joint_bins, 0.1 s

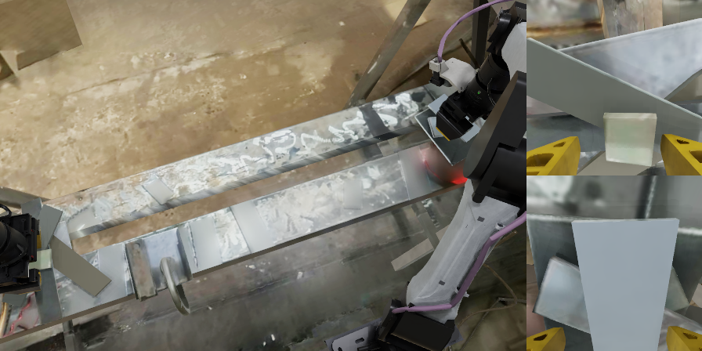R joints -44 128 101 -66 0 -59, 302 -521 33, -3 2 -100, 26 -97 -3, 63. L joints 8 108 73 -56 0 -71, 327 279 37, -3 0 -100, 98 -18 -2, 52. Camera 39 -17 804, 36 -14 -92, -36 -93 0

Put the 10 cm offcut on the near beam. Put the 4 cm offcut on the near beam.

128 128 127 130 128 128 168 128 129 127 130 128 128 138
